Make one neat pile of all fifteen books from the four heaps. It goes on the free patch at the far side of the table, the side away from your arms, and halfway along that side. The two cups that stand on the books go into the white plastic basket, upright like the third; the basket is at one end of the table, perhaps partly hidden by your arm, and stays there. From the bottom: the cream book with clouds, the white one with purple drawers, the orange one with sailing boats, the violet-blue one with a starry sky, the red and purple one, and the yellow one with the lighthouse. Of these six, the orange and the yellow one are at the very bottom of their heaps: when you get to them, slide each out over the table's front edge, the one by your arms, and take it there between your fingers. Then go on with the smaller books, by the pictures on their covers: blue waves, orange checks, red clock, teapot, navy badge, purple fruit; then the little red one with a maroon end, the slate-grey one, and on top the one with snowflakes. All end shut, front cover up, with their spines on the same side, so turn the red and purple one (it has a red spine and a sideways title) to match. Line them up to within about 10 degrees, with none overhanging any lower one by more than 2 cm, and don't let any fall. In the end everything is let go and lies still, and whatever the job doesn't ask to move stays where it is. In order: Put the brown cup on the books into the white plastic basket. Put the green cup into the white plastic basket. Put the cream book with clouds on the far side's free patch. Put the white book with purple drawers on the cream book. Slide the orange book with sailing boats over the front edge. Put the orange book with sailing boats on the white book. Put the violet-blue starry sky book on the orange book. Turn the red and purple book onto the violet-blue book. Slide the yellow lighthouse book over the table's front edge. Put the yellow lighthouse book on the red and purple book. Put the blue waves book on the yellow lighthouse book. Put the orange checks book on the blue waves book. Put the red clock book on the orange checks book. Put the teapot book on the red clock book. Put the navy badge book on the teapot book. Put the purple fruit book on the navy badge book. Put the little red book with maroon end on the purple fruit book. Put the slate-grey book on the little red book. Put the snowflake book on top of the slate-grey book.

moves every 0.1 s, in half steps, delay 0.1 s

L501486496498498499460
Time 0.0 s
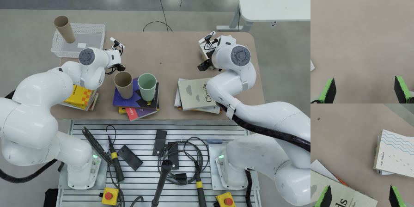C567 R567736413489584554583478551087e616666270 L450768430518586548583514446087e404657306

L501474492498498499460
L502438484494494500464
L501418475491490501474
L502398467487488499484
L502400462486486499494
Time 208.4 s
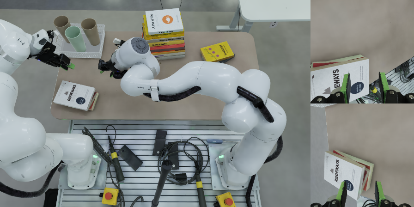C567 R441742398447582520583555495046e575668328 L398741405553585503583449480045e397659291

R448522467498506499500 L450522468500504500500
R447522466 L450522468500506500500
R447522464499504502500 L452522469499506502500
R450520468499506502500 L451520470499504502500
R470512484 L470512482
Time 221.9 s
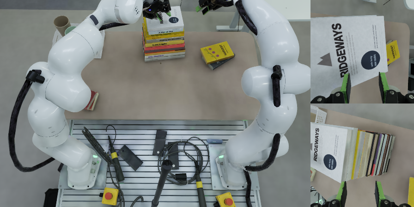C567 R561715471441580510579554529046e605668346 L520715463549582530585448502045e425667342

R559500491508496501500 L565500489509494505500
R559500491508496501500 L565498489506494507500
R558502488506496500500 L565498489507494505500
R560504489506496500500 L564502490507494505500
R557510490508496501500 L564508490507492505500
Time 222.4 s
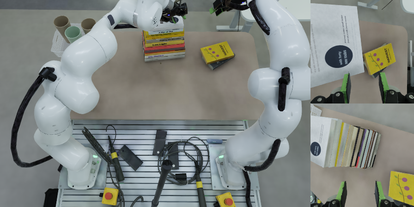C567 R578716469442580514579551535046e609665341 L537716459544582537587452503045e433671343

R557512490508496501500 L566510491506492507500
R555518491508496501500 L564514490507494505500
R554522493508496501500 L561520492507494505500
R552532492508496501500 L555528491507494505500
R550536492508496501500 L557530492507494505500
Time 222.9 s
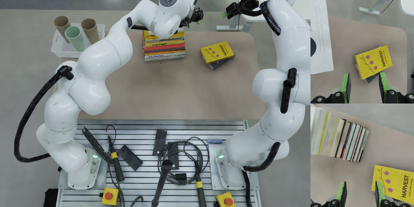C567 R593721467441579517577549540046e612664338 L553722456538582543590456505045e442677345

R545540494506498500500 L552536492505494504500
R543544495506498500500 L549540495505494504500
R538550496506498500500 L545546496505494504500
R536554497506498502500 L541548494506496502500
R531558497506498502500 L534552496506496502500
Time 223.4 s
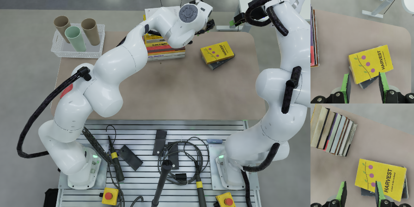C567 R605733465441579519577547544046e614664338 L566735453533581548591459506045e452685347

R529560498506498502500 L531554497504496501500
R524560499 L529556496504496501500
R520560499504498500500 L527554498
R512536502 L515530499
R508530501 L513524501502498501500
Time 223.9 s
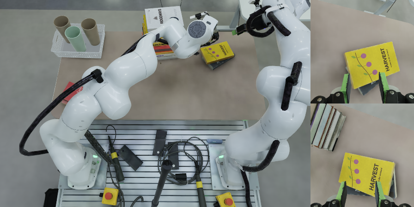C567 R611749464441578520576545546046e615665340 L573750452531581550591460507045e458692348

R510528502504500501500 L511524500
R513538501 L517534496504498501500
R510530502 L513522499
R506516502 L506512500
R506514502 L504510500
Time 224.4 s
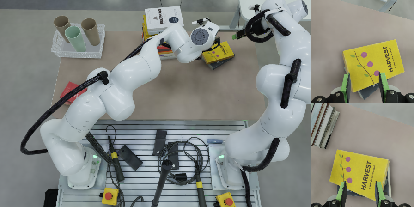C567 R613755464441578521576545547046e616666342 L575756452530581551592461508045e461695348

R506518502 L506514500500498500500
R504516501504498501500 L509512499
R504512501 L508508501
R506514502 L506508500502498501500
R506516502 L506508500
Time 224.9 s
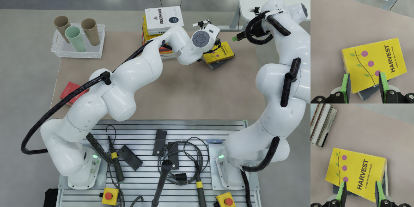C567 R615759463440577521575545548046e616667343 L577760452529581551592461508045e462697349

R501510503 L504504500
hold
L499496502
L500496500
L500496500
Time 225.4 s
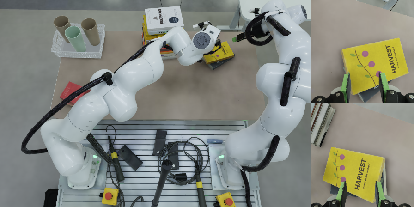C567 R615760464440577522575545548046e616667344 L577761451529581552592461508045e463698349

hold
hold
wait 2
R500512500 L500510500
R498524499 L502522501
R498546499500502500500 L504544501
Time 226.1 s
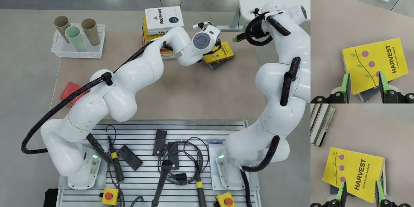C567 R615762463440577522575545548046e616667345 L577762451529581552592462509045e463699349

R496556500 L503558503500502500500
R496562500 L503564503
R495556502 L505556504
R497534503 L503530503
R497526501 L504524501
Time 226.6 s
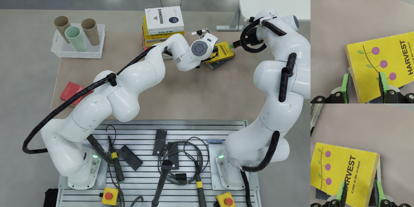C567 R614776463440577522576545547046e616670349 L577777452529581551592462508045e465704350

R497526501 L503524503
R497530501 L506530502
R489518500 L513516505
R482500497 L517500507
R481496495 L518496505
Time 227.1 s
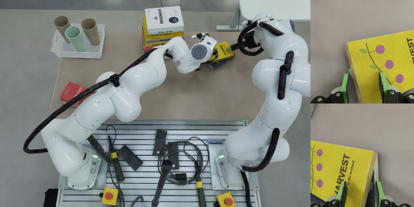C567 R612780463440577522575545548046e616671351 L579780452529580552592462508045e466707351

R491500496 L512502502
R493500497 L510502502
R489500496 L508498501
R485500494 L513496501
R479498492 L515496499
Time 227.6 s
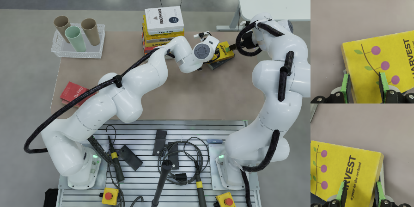C567 R611780462441577523576544548046e615670349 L580781453528581552592462508045e467710351

R479498494 L515496499
R479498494 L515496499
R479498494 L513494499
R479498494 L513494499
R479498494 L513494499
R479498494 L513494499
R479498494 L513494499
R479498494 L513494499
R479498494 L513494499
R479498494 L513494499
R479498494 L513494499
R479498494 L513494499
R479498494 L513494499
R477492493 L515488499
R473486492 L518482498
R473464492 L518462498
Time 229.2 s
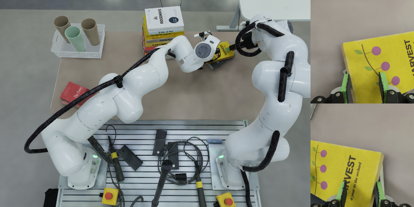C567 R611779462442578524577543547046e615669348 L581780453527581552593463509045e467710351

R473448492 L518446498
R471430491 L516428498501504496500
R472424489496498505500 L515422495501504496500
R465428491496498505500 L510426497500504494500
R459432490495498502500 L503430499498504493500
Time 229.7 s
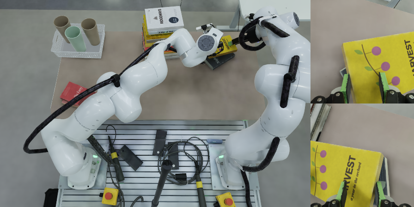C567 R611763462442578525578543546046e615666341 L580763453527581552593464509045e465705351

R448432495494498504500 L493430502498506493500
R442426495492498503500 L487424501498506493500
R436412494492498503500 L480410501498506493500
R431404495492498503500 L475404503498506493500
R429400496494498504500 L474400505497508492500
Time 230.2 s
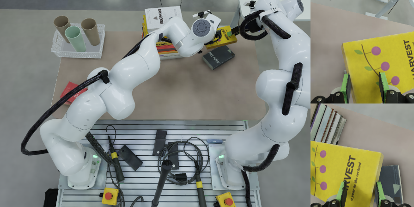C567 R603745464443579524579543544046e613663336 L573745455529581550592462508045e459695350

R431402495492498503500 L475402503497508492500
R426404497492498503500 L473406504497508490500
R422406497492500503500 L468408505499506491500
R417424498492500505500 L463424507497508492500
R415438497490500503500 L463440507497508492500
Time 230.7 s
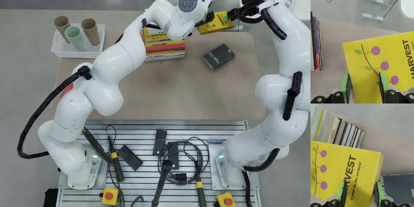C567 R591721465443579523579545542046e611662332 L560721458533582547591460506045e449684348

R416456500490500503500 L463458507497508490500
R414462501492500503500 L463466507497508490500
R412474500492500503500 L461474506497508490500
R411480502492500503500 L460480508497508490500
R409488503490500503500 L458488507497508490500
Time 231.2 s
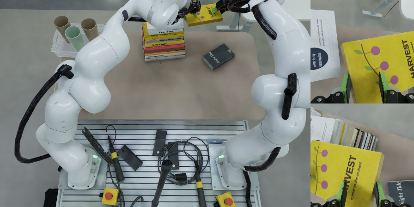C567 R575711467444580521580547537046e609662334 L544711461537583542591458504045e439675346

R409492503492502503500 L458492507497508490500
R409498501492502503500 L458498507497508490500
R411500502492502503500 L458500507497508490500
R411502504492500503500 L458502507495508490500
R410502506495502502500 L458500509497508490500
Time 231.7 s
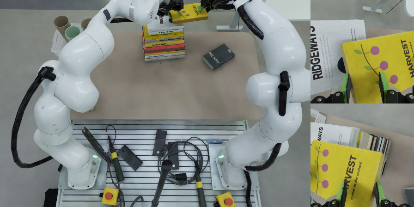C567 R556711470444581518581549532046e604664339 L524712465542583536589454501045e428669343

R409502503495502502500 L458500507497508490500
R411502502493502502500 L459500506497508490500
R411502504492502503500 L458500507495508490500
R415502503492502503500 L465500508497508490500
R438498499 L489496502498506493500
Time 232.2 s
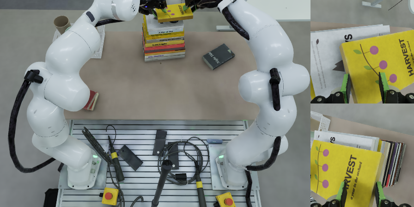C567 R539714472444581516582551527046e600667344 L507713468547583531587451499045e422666341

R447502499 L498500499498504493500
R449506498497500503500 L498504499498504493500
R441508498 L490508503498506493500
R449504499497500503500 L499502502500504494500
R465506495 L516502498500504496500
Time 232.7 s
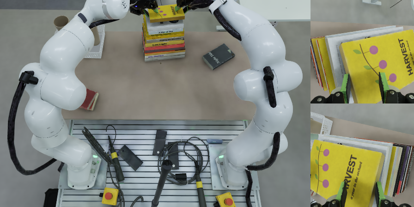C567 R531716473445582516582551525046e597669347 L499716469549582529586450498045e419666341

R472510494 L521506495
R472512494 L523510496
R470510495 L520512497
R470510495 L520512497500502494500
R470510495 L520512497500502494500
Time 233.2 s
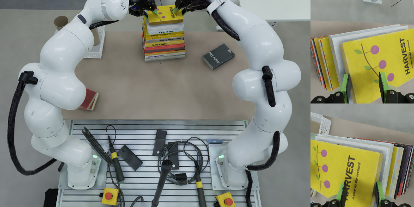C567 R531719474445582515583551525046e597670348 L499719469549582528586450498045e419665341

R472506494 L522506498
R473502492 L523502496
R473502492 L523502496
R473502492 L523502496
R473502492 L523502496
R473502492 L523502496
R473502492 L523502496
R473502492 L523502496
R473502492 L523502496
R473502492 L523502496
R473502492 L523502496
R473502492 L523502496
R473502492 L523502496
R473502492 L523502496
R487502495 L508504497
R503504499 L495504496
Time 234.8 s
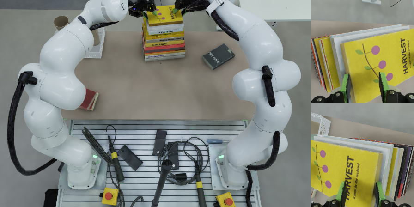C567 R531720474445582515582551525046e597670348 L499719469550582529586449498045e418665341

R513490501 L484492496
R526476504 L475474497
R509452493497502501500 L471450491
R488442480 L472440485500504500500
R459464467498506499500 L463462475498508499500
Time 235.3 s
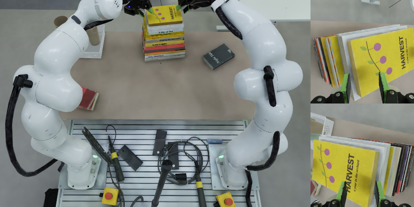C567 R532712473442580515581553524046e598669347 L492712467551581528585448497045e416663337

R451490460497508497500 L452488469497508501500
R446510456499508497500 L447504466498508499500
R448504456498508499500 L450500463498508499500
R453500456498508499500 L450498463496508499500
R452502458498508499500 L447498466498508499500
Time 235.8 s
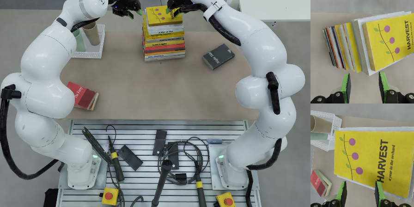C567 R518710461444581516583554518046e596665339 L478710459552582523585448493045e411660329

R449502459498508499500 L449498465499508497500
R450502457498508499500 L450498463498508499500
R450502457498508499500 L449500465498508499500
R448506456498508499500 L451502466498508499500
R449508459498508499500 L451504466498508499500
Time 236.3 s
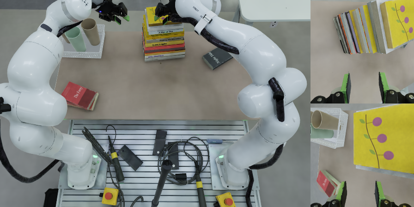C567 R504710450445581518583554512046e595663332 L464711450553583518585448489045e407658320

R449508459499508497500 L449504465498508499500
R450510457499508497500 L451506466498508499500
R450512457498508499500 L451510466498510499500
R451514460498508499500 L451512466500508500500
R451516461498506499500 L452512469501508498500
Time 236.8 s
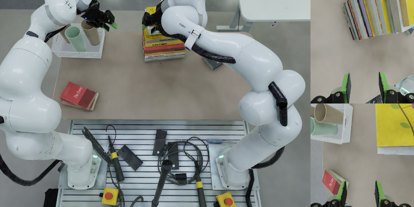C567 R490713439446582520584554505046e594662328 L450713441553584513584449484045e404657314

R449518461500506500500 L453516467500508500500
R451520461500508500500 L453518467498508499500
R453522460498508499500 L452520469498508499500
R451522460498508499500 L450520468498508499500
R452524462498508499500 L452522469500508500500
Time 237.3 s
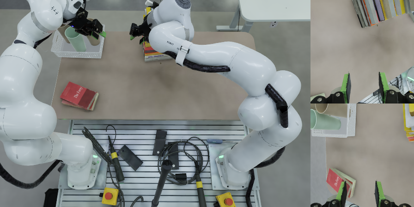C567 R478718429447582522584554500046e591662326 L438718434554583509583448480045e401657308

R452530464500508500500 L456524470499506502500
R452530464500506500500 L456528470499506502500
R453530467498506499500 L456528470500508500500
R453532467498508499500 L454530469498508499500
R451532466500508500500 L454530469498506499500
